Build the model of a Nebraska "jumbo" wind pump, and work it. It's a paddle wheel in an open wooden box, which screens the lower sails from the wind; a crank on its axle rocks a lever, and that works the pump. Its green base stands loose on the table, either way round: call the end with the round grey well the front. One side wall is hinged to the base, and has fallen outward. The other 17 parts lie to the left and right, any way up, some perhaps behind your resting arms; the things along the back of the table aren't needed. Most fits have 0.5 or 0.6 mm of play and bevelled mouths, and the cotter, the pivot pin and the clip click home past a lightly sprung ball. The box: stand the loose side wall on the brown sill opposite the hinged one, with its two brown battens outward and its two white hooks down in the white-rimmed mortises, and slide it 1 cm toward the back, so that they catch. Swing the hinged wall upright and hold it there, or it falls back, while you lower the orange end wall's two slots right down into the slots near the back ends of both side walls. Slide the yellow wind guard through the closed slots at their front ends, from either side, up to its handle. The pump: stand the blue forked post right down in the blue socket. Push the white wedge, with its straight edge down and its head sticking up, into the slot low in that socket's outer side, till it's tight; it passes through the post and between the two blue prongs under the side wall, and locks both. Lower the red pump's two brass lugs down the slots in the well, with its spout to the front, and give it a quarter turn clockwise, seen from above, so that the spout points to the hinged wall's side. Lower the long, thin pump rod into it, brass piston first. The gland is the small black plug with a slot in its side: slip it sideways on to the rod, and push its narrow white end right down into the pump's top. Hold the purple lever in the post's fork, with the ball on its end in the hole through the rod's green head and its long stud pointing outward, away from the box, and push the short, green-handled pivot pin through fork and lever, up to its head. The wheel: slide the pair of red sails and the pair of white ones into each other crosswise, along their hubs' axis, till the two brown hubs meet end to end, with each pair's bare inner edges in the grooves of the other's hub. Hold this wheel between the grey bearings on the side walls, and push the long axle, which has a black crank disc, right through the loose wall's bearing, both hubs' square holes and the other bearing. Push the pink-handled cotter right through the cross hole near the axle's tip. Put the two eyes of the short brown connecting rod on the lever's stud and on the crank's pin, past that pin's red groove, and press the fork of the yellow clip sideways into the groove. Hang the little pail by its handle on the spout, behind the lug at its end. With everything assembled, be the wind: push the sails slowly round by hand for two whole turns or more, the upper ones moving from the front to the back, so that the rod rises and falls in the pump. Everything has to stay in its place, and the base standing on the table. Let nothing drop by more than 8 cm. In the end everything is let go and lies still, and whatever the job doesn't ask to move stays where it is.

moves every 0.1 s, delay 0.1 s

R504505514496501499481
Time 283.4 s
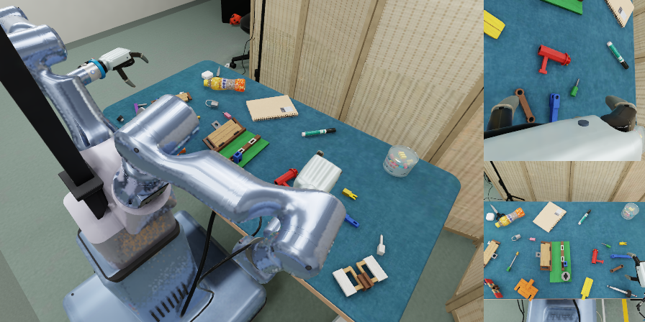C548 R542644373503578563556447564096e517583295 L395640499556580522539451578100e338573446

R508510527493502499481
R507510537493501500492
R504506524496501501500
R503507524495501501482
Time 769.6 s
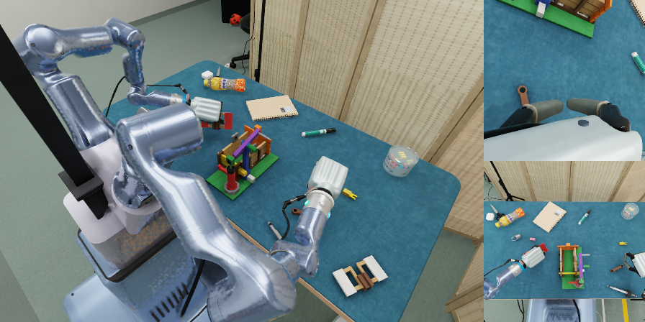C548 R546652377483582554547458578004e496596279 L469677467525584548595489471025e412588455

L504501497516505497490
L503502497516505498490
L503502497516505498490
L503503496517505497490
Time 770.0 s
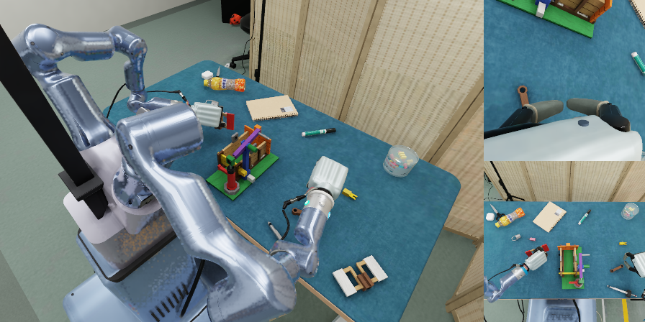C548 R546652377483582554547458578004e496596279 L471677467533566568592495460025e413594452

L502505495517504497490
L500511495511502498490
L500514496505501499490
L499513498503501500490
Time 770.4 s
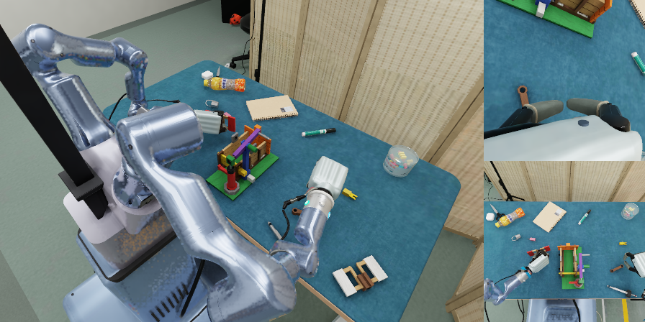C548 R546652377483582554547458578004e496596279 L472680466537554576590499457025e412600449

L499511498502501500490
L499510499502500500490
L499510499502500500490
L499510498502501500490e490511498
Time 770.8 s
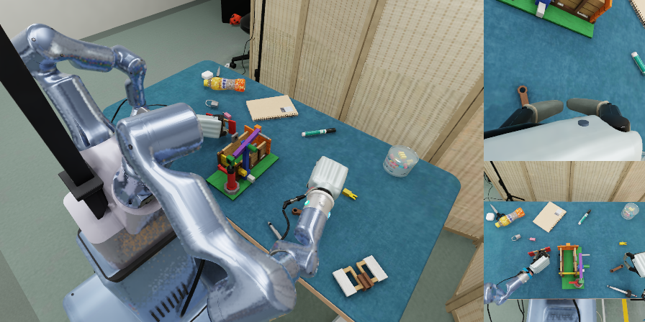C548 R546652377483582554547458578004e496596279 L472683466538551577590500456025e410605447

L498509498502501499490e489510498
L498506499
L499503498
L499501498
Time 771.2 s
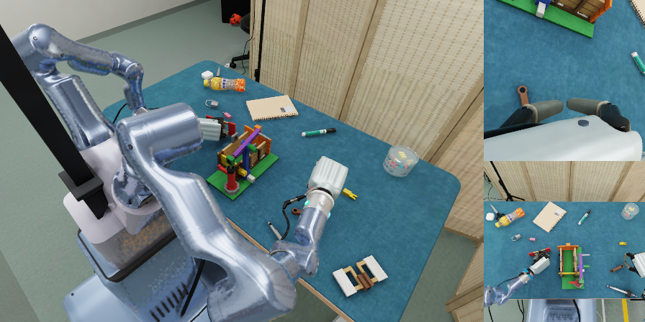C548 R546652377483582554547458578004e496596279 L472685466538550578590500456025e408607446

L499501498
L499501498
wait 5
L500503500
L500505501500500501490
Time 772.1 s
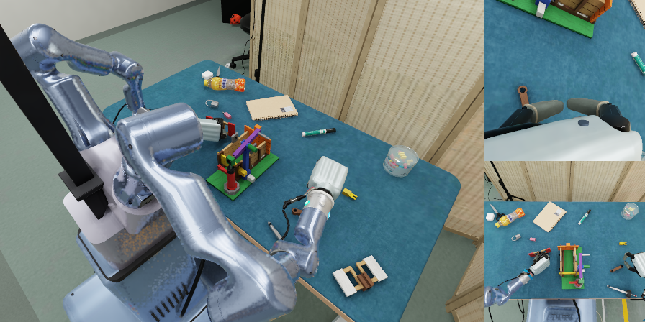C548 R546652377483582554547458578004e496596279 L472685466539550578590500455025e407608446

L499507501499500502490
L499507501
L500504500
L500502499
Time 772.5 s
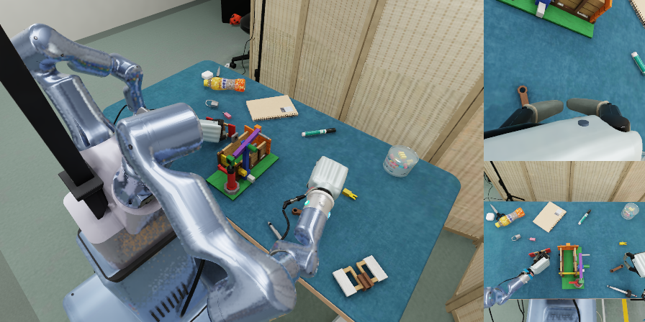C548 R546652377483582554547458578004e496596279 L472688466538551577590501455025e407608445

L500501500
hold
L500501500499501501519
L499501500499501501519
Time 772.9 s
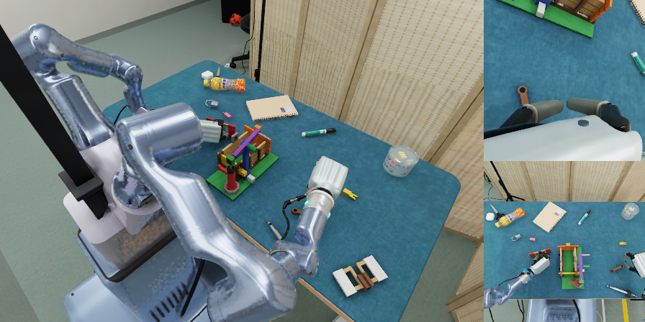C548 R546652377483582554547458578004e496596279 L472688466538552577589501455028e407609445

L499501500500500501516
L501499500500500500505
L501499501
hold
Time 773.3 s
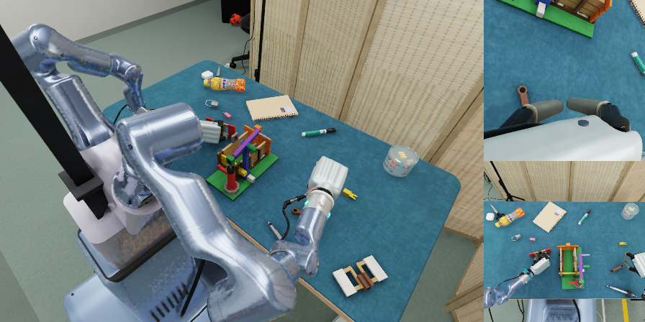C548 R546652377483582554547458578004e496596279 L472688466538552577589501455033e407608446

hold
L497496494
L494492488
L494490486
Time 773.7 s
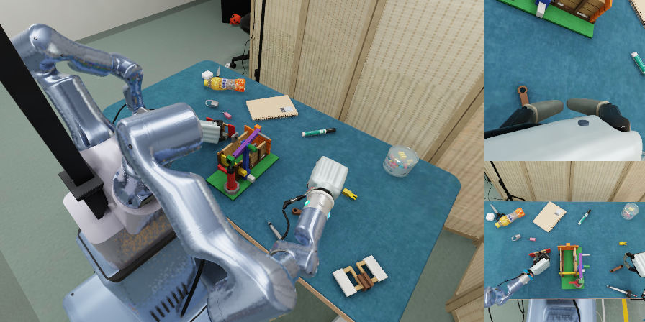C548 R546652377483582554547458578004e496596279 L470686463538552577589502454033e408607446

L494489488
L497493493
L500497498
hold
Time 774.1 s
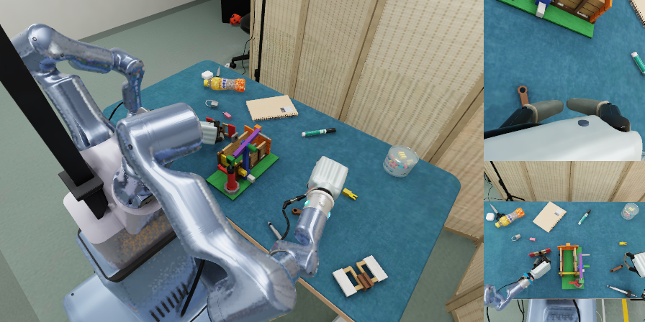C548 R546652377483582554547458578003e498595279 L469684460538552576589501455033e409605447

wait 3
Re511491503
Re522482507
Re527477511
Re528478515
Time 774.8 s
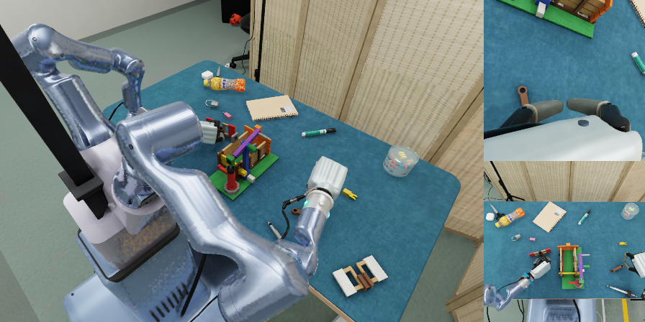C548 R546652378482582555548458577003e501592281 L469684460538552577589501455033e409605447

hold
R503500497499500497500
R504501496499501497500
R504501497
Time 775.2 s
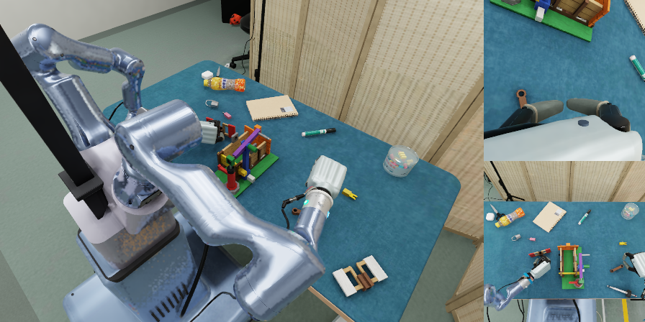C548 R545652378483582555547458577003e505589283 L469684460538552577589501455033e409605447

R503500498
R502499499
hold
hold
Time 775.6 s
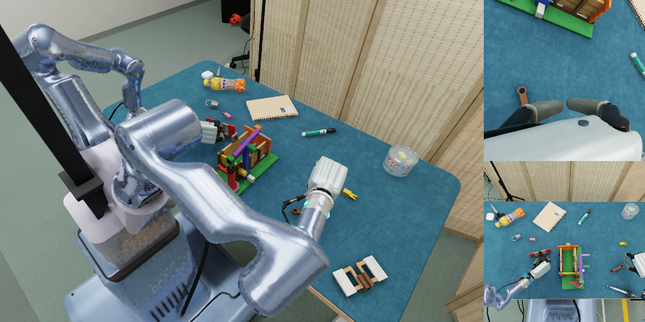C548 R546652377484582555547458577003e506588284 L469684460538552577589501455034e409605447

hold
hold
R507505488495504500508
R513510475490509499508
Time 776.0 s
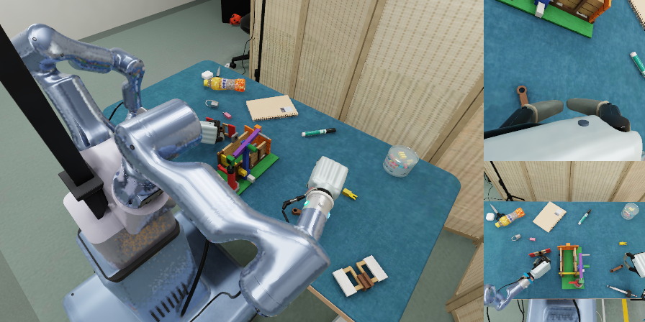C548 R548653375487585552549460577004e505586282 L469684460538552577589501455034e409605447

R512510476491509500500
R511510476492509501510
R514511473490510500510
R512509476492509501506
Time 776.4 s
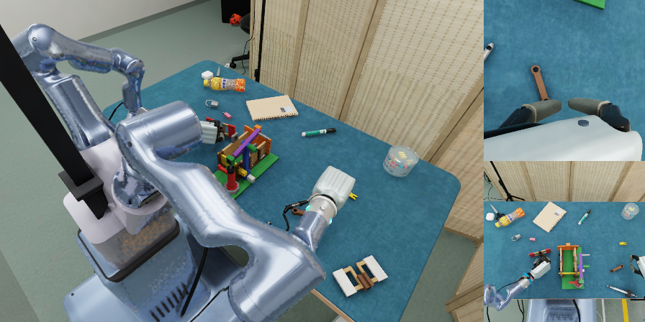C548 R553657366493590542558469576011e502584279 L469684460538552577589501455034e409605447

R511509477493509501511
R514511473491510499510
R510510477493509501507
R510509478493509501511
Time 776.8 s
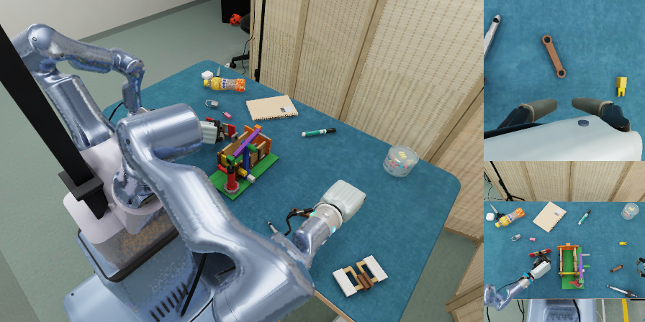C548 R558660357499595532566477571018e498584275 L469684460538552577589501455034e409605447

R513511474491510500511
R509510479494509502507
R509510479494509502511
R513511474491511500510
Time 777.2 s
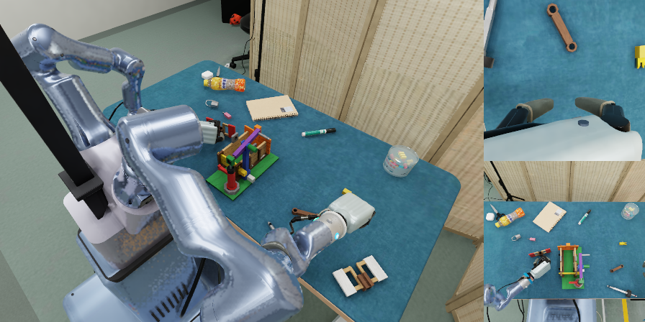C548 R563664347503598519574484566029e496584274 L469684460538552577589501455034e409605447

R510509479494509501507
R509508481494509501506
R513510475490510499506
R511508480494509500505
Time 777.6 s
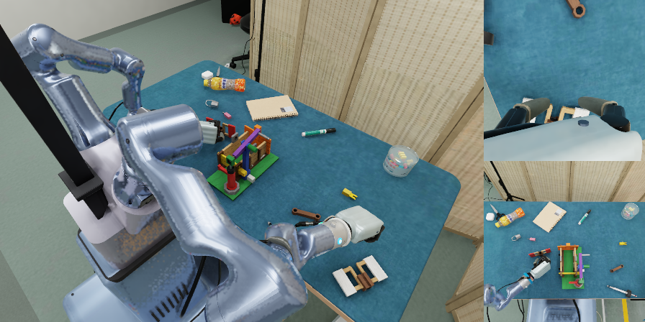C548 R568669337506600505583492555035e499584276 L469684460538552577589501455034e409605447

R510508481494508500500
R512509478492508500500
R512509479493509500500
R507505488496505500500
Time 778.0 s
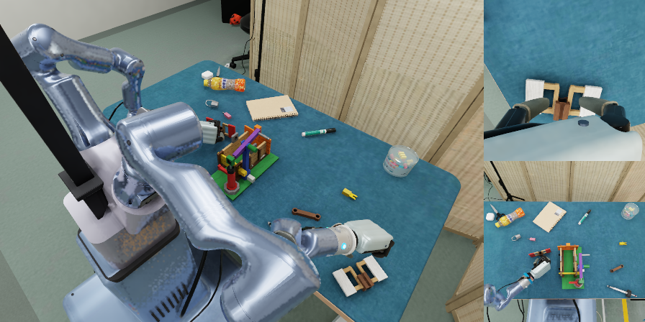C548 R573672329506600495588497547035e502584278 L469684460538552577589501455034e409605447

R505504491497504500500
R506505489496504500500
R507505489496504499500
R504504491497503500500
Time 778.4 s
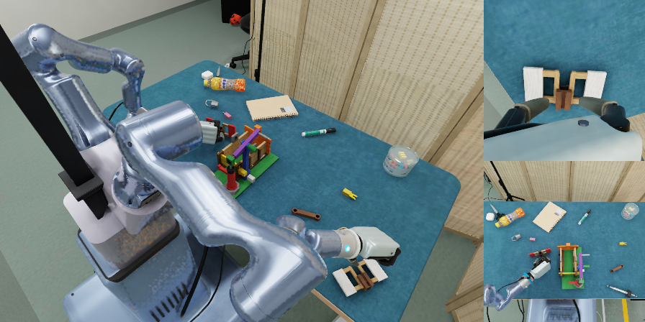C548 R575673325507599490590498543035e504584280 L469684460538552577589501455034e409605447

R503504493497503500500
R504503493497503500500
R504503494498503500500
R503504494498503500500
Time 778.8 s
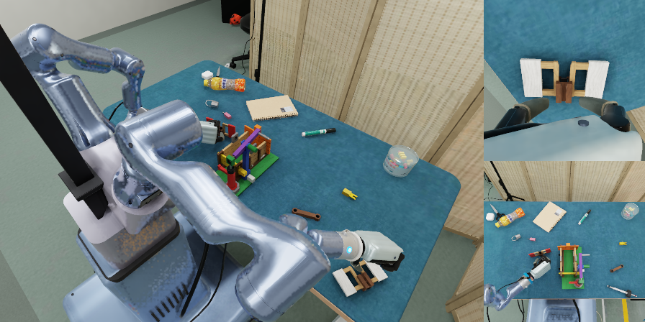C548 R576674323506599486592500540035e506585282 L469684460538552577589501455034e409605447

R502503495
R501502498
hold
hold
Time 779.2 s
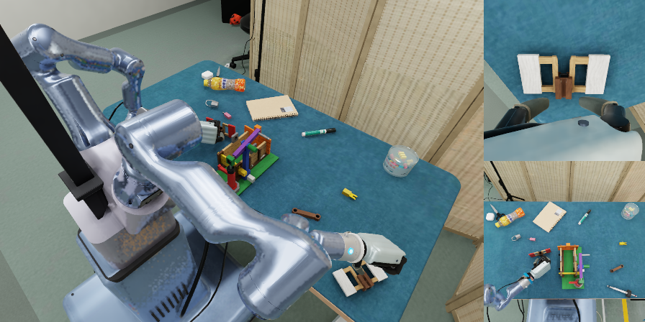C548 R577675321506599484593500538035e506586282 L469684460538552577589501455034e409605447

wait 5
R499511499
R499519499499500500500
R498521500
R500513502
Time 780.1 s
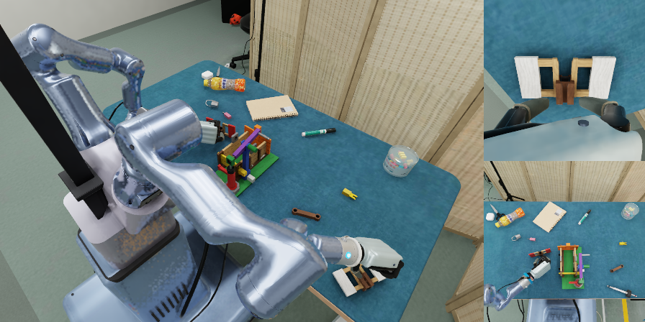C548 R577681321506599484593501538036e505589283 L469684460538552577589501455034e409605447

R500510500
R501509499
R500509499
R500508500
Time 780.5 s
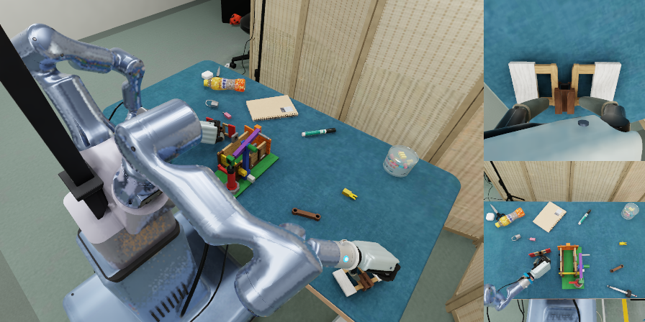C548 R577685321506598484593501538036e505593285 L469684460538552577589501455034e409605447

R500508500
R500507500
R500507500
R500504500
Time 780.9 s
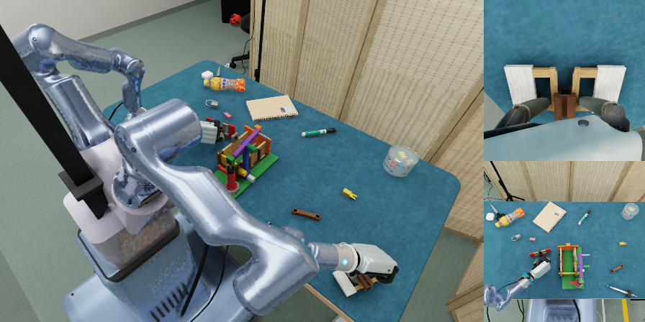C548 R577687320506598484593501538036e505595286 L469684460538552577589501455034e409605447

hold
hold
hold
R500500500499501499462
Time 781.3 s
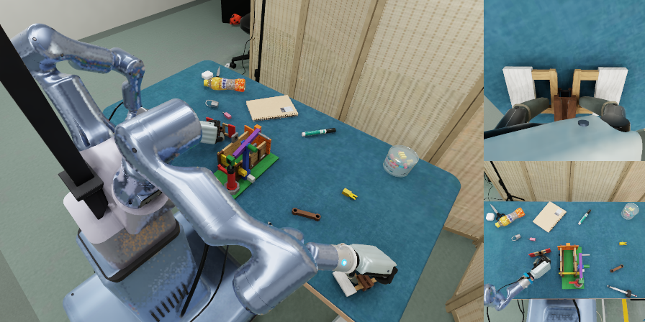C548 R577688321506598484593501538036e504596286 L469684460538552577589501455034e409605447

R500500500500501500462
R500500501500500500478
R500500500500500500478
R500500500500500500478
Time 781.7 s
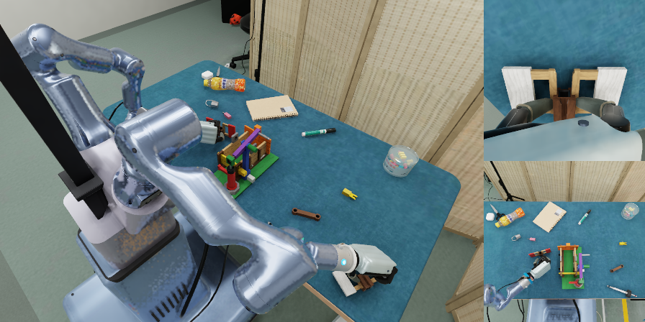C548 R577688321506598483593500537026e505594285 L469684460538552577589501455034e409605447

R500485500
R500470500
R503475497
R503491496
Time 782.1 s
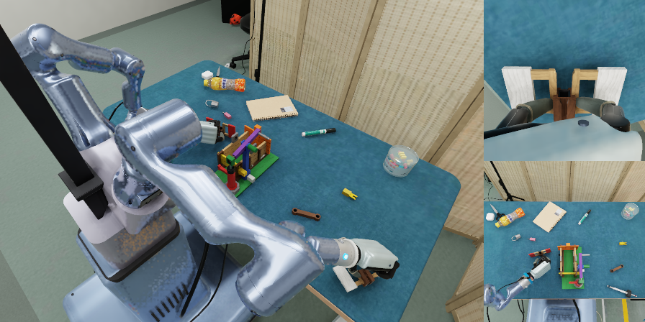C548 R577680321506598484593500538026e506591284 L469684460538552577589501455034e409605447

R499500497
hold
hold
hold
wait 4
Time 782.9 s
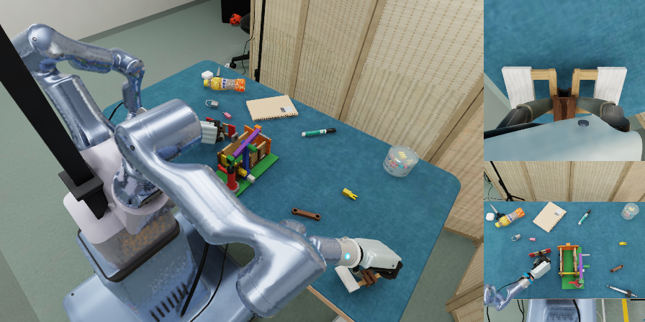C548 R577680321506598484593500537026e506588284 L469684460538552577589501455034e409603448

R499480511499497498490 L494488504494496498500
R497459523499494496490 L488476507487493497500
R499459530499493495490 L489474510487493497500
R499470530499493495490 L491480510490494498500
R496477531500492496490 L492485508490495498500
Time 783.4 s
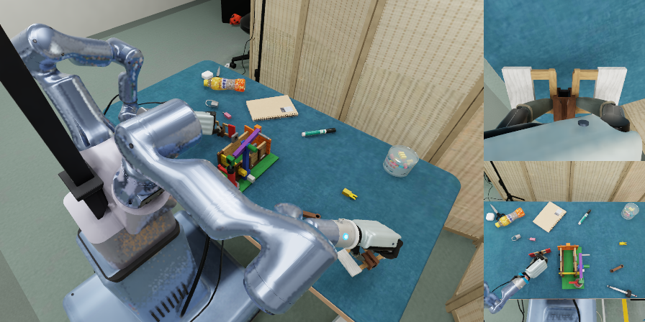C548 R575667331513598482589497546026e508583284 L464676463533564570593491464034e408598452

R497485521500494497490 L495490505494497498500
R498485522499494496490 L494490506494497498500
R496483527498493495490 L491490505491495499500
R494480535499491495490 L490487508490494498500
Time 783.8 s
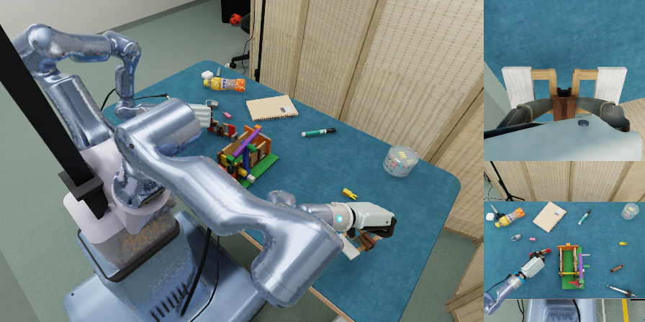C548 R573661340520596482584493554026e510581285 L462672464531571564594485471034e406594455

R496487523500494496490 L494491506493496498500
R496488524500493496490 L494491506494496499500
R494486528499492495490 L492490505491496499500
R492483537499490495490 L491487507490495498500
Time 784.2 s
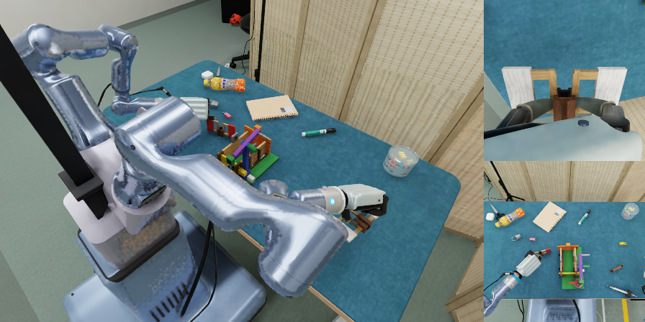C548 R571655350527595483578489562026e513581288 L459669466529578556596480479034e404590458

R495489525500493496490 L493491506494496498500
R493490525500493496490 L493492506494496499500
R491488529499491495490 L492491505491496498500
R489485537499489495490 L490488508491495498500
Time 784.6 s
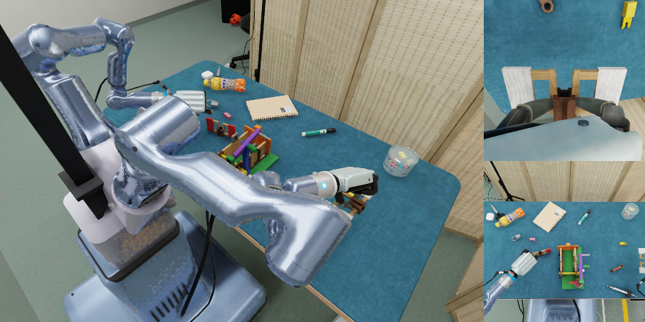C548 R568650361535592485569485571026e515582292 L456665468528583548596475487034e402586460

R493490525499493496490 L492492506494496499500
R492490525500493496490 L493492506494496499500
R489489529499491495490 L492491505491495498500
R486486536499489494490 L490489508490494498500
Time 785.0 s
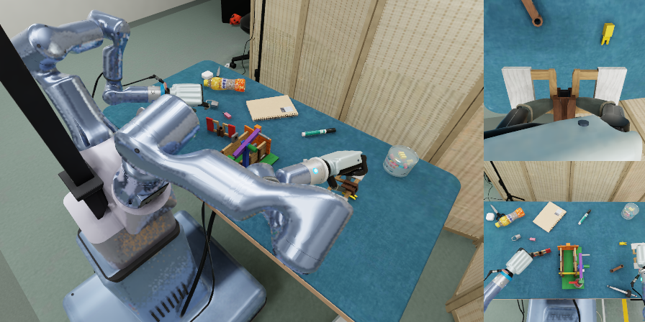C548 R564646371543589487560483578026e517583296 L453661470527588540596472496034e399581461

R491491525500492496490 L493493506494496499500
R490491525500492496490 L493493506494497499500
R487490529498490495490 L491492505490496498500
R484488536499488494490 L489490508490494498500
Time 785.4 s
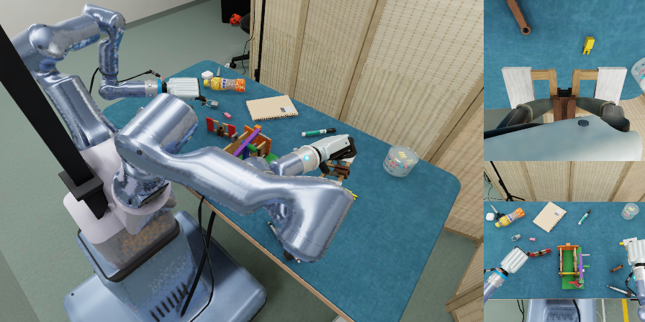C548 R560642381550586491548481585026e519583300 L451658472528591530595469505034e397577463

R489492524500492496490 L492494506495496500500
R488493523499492496490 L492494505494496500500e489489503
R485491527498490494490 L491492506490495499500e486487503
R481488535499488494490 L489490509490494498500
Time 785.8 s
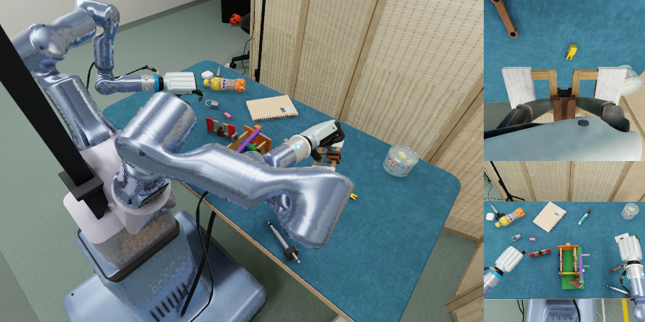C548 R555639391557582495536480591026e521584305 L448655473527594521594469515034e393573464

R487494522500493497490 L492494506495497499500
R486494522500492496490 L492495504494497499500
R483493526498490494490 L491493505490495498500
R479490532498488493490 L488491509490494499500
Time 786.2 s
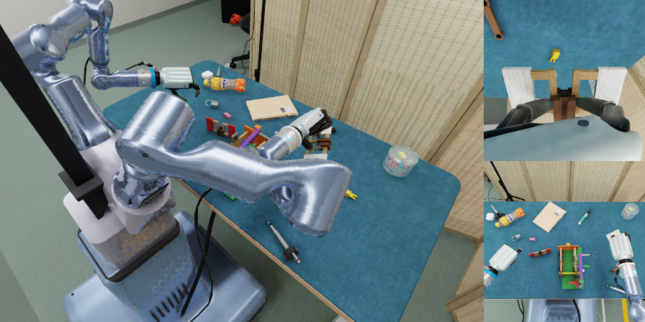C548 R549636400563578501523480595026e523584310 L445652475529595511592469525034e390568464

R478491531499488494490 L488492508490494499500
R477492531499487494490 L488493508490494499500
R478492529498488493490 L488493507490495499500
R477493528498488493490 L488496508490495499500
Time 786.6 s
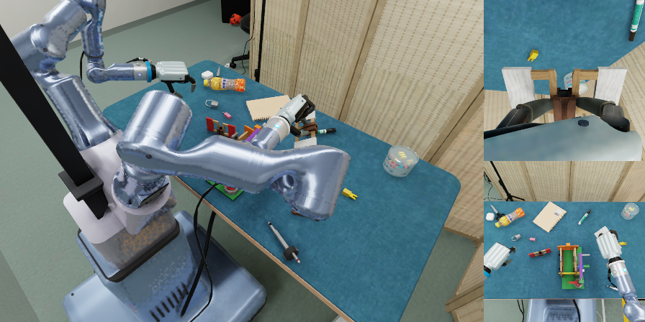C548 R540632413570571511504481598026e524583317 L441648478532595497588472538034e386564464

R475493528498487493490 L488498508490494498500
R476494526498488494490 L488500508491494499500
R475494526498488494490 L492500505495497500500
R473494526498487493490 L496500502
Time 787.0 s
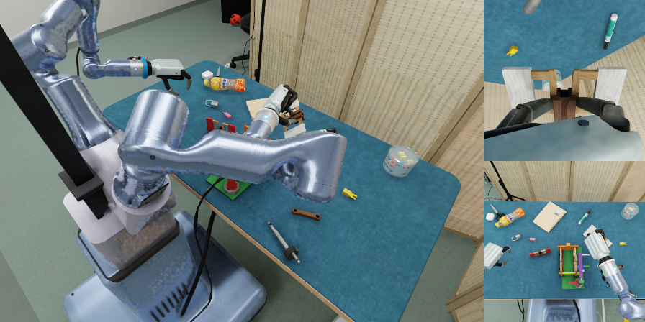C548 R531630422573566519488484598026e525582323 L438648480534594489585475546034e384562464

R473495524499488493490
R473496523499488493490
R471496524498488493490
R472496522498488494490
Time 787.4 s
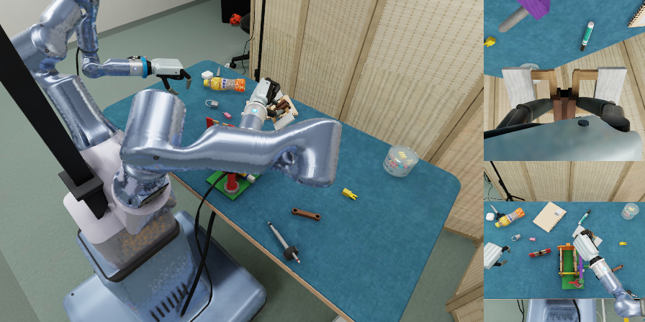C548 R521629430575559530471489595026e525581330 L437648480534594489585475546034e384561464

R471497521498488494490
R470498520498488493490
R470498520498488493490
R469499519498488493490
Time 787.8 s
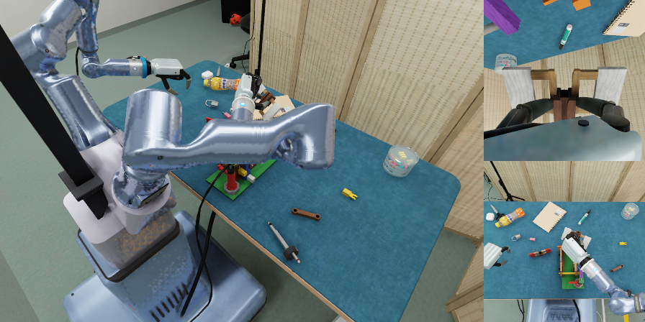C548 R508628439574553542453496588026e525579338 L437648480534594489585475546034e384561464

R467500518498487493490
R467500517498488494490
R467501516498488494490
R466502516498488493490
